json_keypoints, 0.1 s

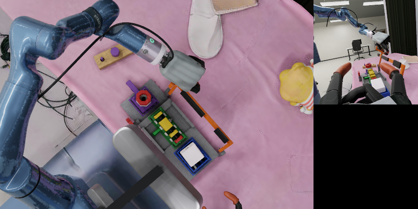R 284 -171 208, 18 97 15, 97 -16 -17, 61, tips 29 91 127, 23 142 141, 4 69 73, -14 77 68, -33 79 67. L 466 134 173, 34 3 -94, 8 -100 0, 51, tips -17 87 127, -3 131 151, 7 71 81, 25 77 72, 45 80 77. Camera 223 -9 1374, 10 11 -99, 74 -67 0
{"right": {"points": [261.4, -287.8, 190.0, 244.4, -164.9, 214.8, 322.8, -177.7, 201.4], "thumb": [28.9, 91.2, 127.5], "index": [22.6, 142.2, 140.7], "middle": [3.6, 69.1, 73.4], "ring": [-13.6, 77.3, 67.6], "little": [-32.5, 79.4, 67.3]}, "left": {"points": [424.8, 130.5, 286.1, 468.7, 98.9, 173.3, 463.0, 169.6, 173.6], "thumb": [-16.7, 86.9, 126.5], "index": [-3.1, 131.3, 151.2], "middle": [7.0, 71.3, 80.6], "ring": [24.7, 76.8, 71.6], "little": [45.0, 79.6, 77.0]}}

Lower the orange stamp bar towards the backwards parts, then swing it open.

{"right": {"points": [261.5, -287.8, 189.8, 241.8, -164.4, 215.2, 325.7, -178.1, 200.8], "thumb": [28.9, 91.9, 126.9], "index": [22.6, 141.4, 140.7], "ring": [-13.6, 77.3, 67.5]}, "left": {"points": [426.8, 131.2, 279.9, 470.6, 101.0, 167.1, 465.1, 169.0, 167.3], "thumb": [-16.7, 86.9, 126.6], "index": [-3.1, 131.0, 151.2], "little": [45.1, 79.6, 77.2]}}
